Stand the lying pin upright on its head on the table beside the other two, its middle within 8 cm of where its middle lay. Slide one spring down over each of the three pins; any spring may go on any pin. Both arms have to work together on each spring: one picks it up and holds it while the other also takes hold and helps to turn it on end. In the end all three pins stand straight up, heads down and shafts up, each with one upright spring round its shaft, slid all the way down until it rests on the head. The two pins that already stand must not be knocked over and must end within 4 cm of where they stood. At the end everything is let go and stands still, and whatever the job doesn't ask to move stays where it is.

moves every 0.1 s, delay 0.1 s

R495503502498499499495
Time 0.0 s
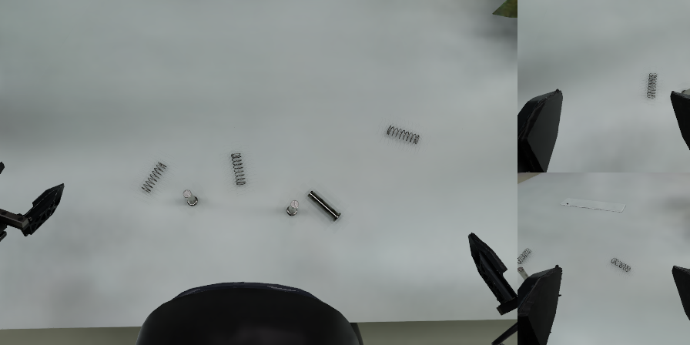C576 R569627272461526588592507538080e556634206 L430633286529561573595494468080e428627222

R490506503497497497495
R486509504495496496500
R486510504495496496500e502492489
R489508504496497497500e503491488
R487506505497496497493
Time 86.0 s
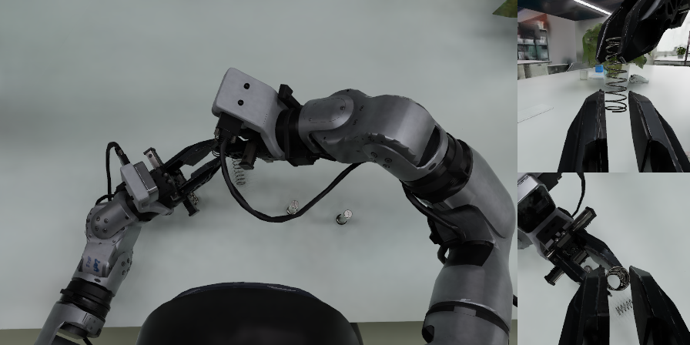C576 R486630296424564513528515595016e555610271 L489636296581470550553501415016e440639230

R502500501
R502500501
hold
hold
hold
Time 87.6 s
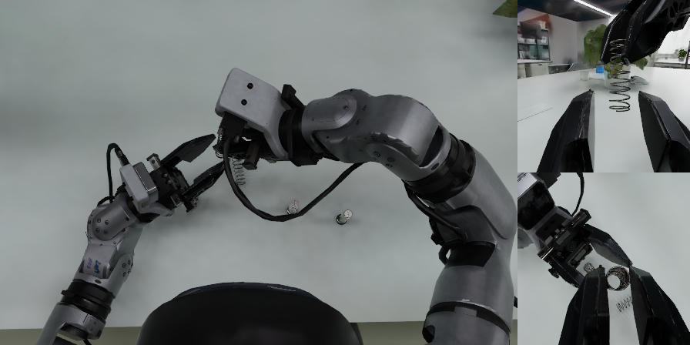C576 R487631296424564512528515595016e556610270 L488636295581469550553500415031e440639229

R508511490502495497490 L483504494
R508511491502496497490 L482503494
R508511491502496497490 L483503494
R508511489502495497490 L488503496500501501500
R509511489502495497490 L493503499501502503500
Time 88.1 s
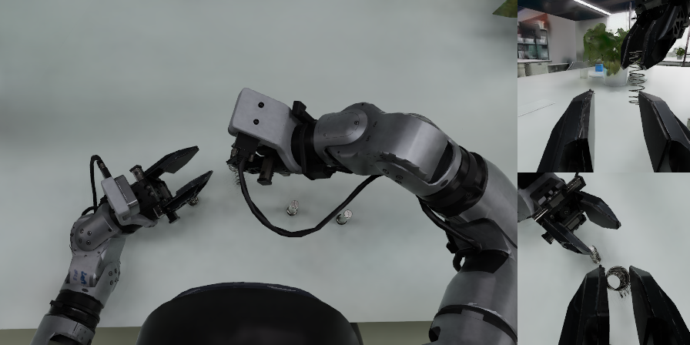C576 R491635292426567509523512596016e560611268 L482638292581470550552500415031e438638227

R509511489502495497490 L495503500501502504500
R509512489502496497490 L496502501501502504500
R509512489503496497490 L496502501502502505500
R509512489503495497490 L497502501502502505500
R509511490503495496490 L497503500502502505500
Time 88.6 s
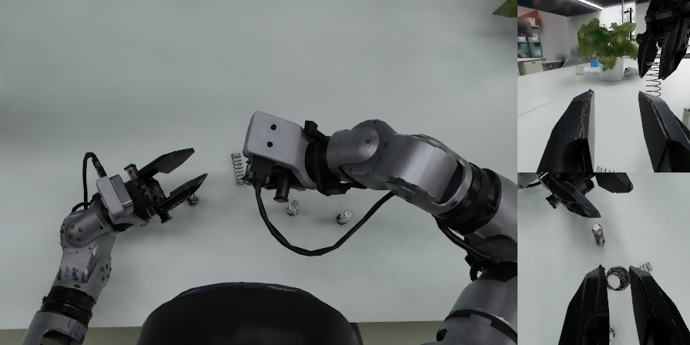C576 R496639288428569508518508598016e565611264 L481639292585473546549505413031e437637228

R506509492502496497490 L497502500501502504500
R506509491501496497490 L498502501502502504500
R508511491501496497490 L498502501502502505500
R510512490502496497490 L498502501502502505500
R510512489502496497490 L497502500502503505500
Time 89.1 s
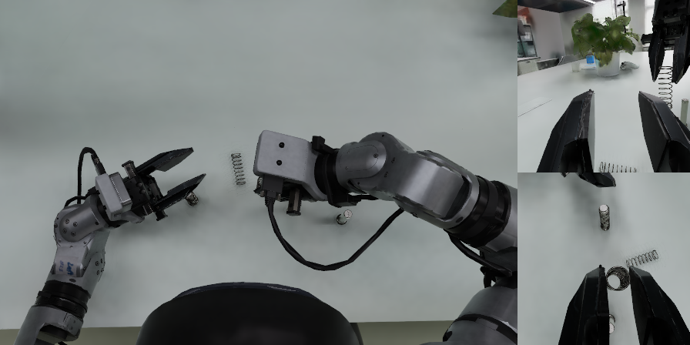C576 R500643285431572506513505599016e568611261 L481639292588477542545510411031e436636229

R509512489502495497490 L497502501502503505500
R509512489502495497490 L497502501502502506500
R510512489502495497490 L498502501502502506500
R507509491501496497490 L498501501502502504500
R503506495501498498490 L498502502504505508500
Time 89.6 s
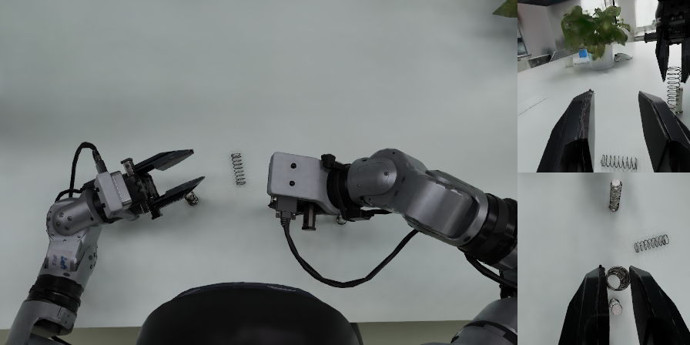C576 R504647281433574504508501600016e572611257 L481640292592483536539516409031e435635232

R501503497 L497505502506508513500
R501503498 L496506502508510517500
R501503498 L497508501508510518500
R501503498 L497509501507510518500
R501502499 L497509501507511518500
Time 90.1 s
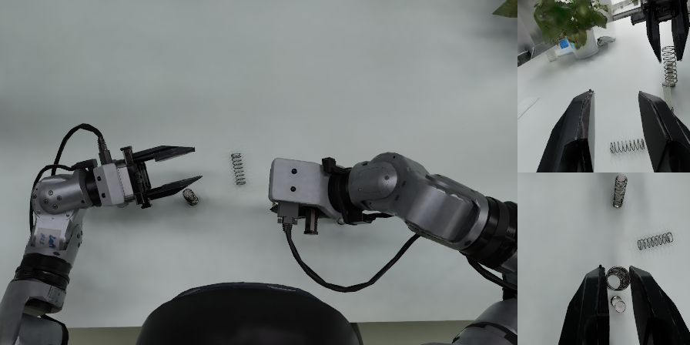C576 R504648280433574503507501600016e572610257 L481641292598501521519533408031e433632238

L497508502507511518505
L497509502507510518505
L496509503507510518500
L496509503508510518500
L496509503508510518500
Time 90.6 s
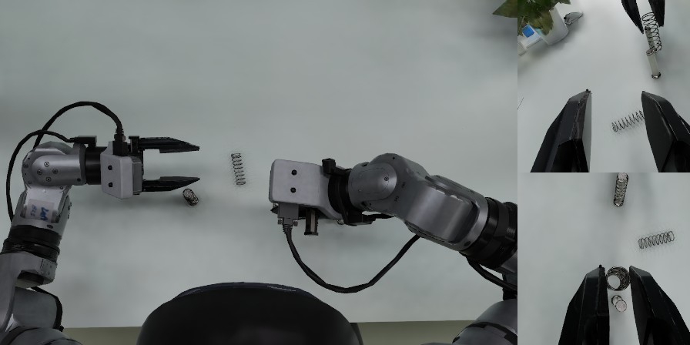C576 R504648280434575503506501600016e572611257 L480644293596526505493545411036e433628245

L496509503508510518500
L496508504507510518500
L496508504508510518500
L495508504508510518500
L495508504508510518500e499482515
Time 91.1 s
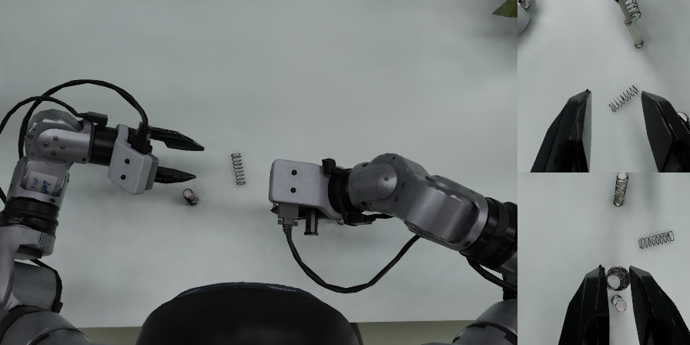C576 R504648280434575503506501600016e572611257 L480648294586551494465550421036e433623252

L495507505508510518500e499480515
L496507504508510518500
L497508503507510517500
L496506504508510518500
L496505505508511518505
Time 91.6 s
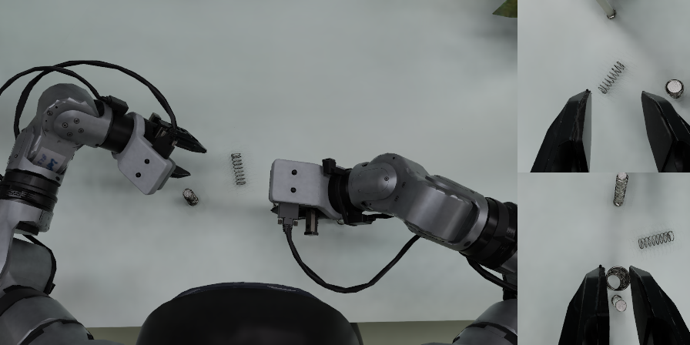C576 R504648280434575503507501600016e572611257 L478651295567573488439545435036e434617258

L497505505508511517505
L497505506508510517500e504483512
L497505506508510517500e503481511
L498503504506506511500
L498505502504506510500
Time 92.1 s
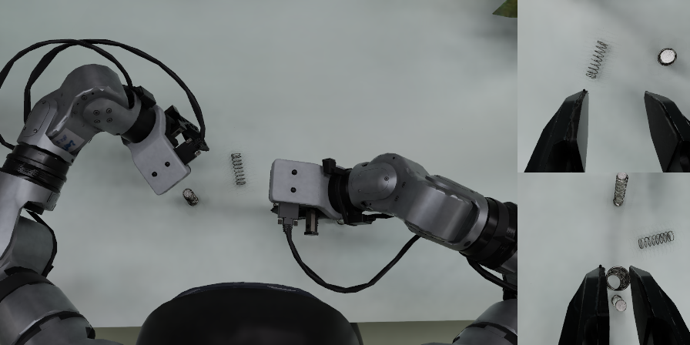C576 R504648280434575503507501600016e572611257 L477653296544589486419532451040e436612263

L498503505506507511500
L498501506506506510500
L498501506507506511500e504486507
L498501506507507513500e505484508
L498502505505505511500
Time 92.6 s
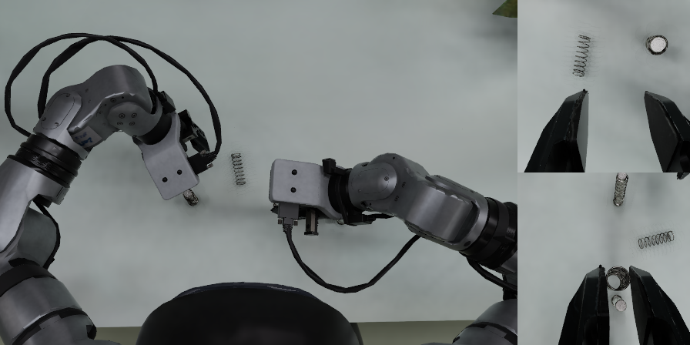C576 R504648280434575503507501600016e572611257 L477654298526596490409521464040e438610266

L497504504505505511500
L499502506507507512500
L499500507507506510500
L498500508507506511500e507487507
L498500508507507512500e508486507
